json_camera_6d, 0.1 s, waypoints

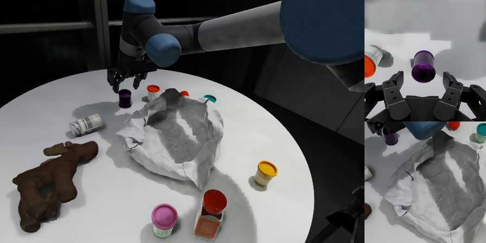R -197 -120 741, -32 61 73, -77 28 -57, 65. Camera 438, 13 -81 -58
{"arm": {"position": [-0.197, -0.120, 0.741], "rotation": [0.553, 0.743, -0.377, -0.771, 0.284, -0.570], "gripper": 0.065}}

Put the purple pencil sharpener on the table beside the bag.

{"arm": {"position": [-0.178, -0.186, 0.685], "rotation": [0.554, 0.744, -0.374, -0.769, 0.286, -0.572], "gripper": 0.081}}
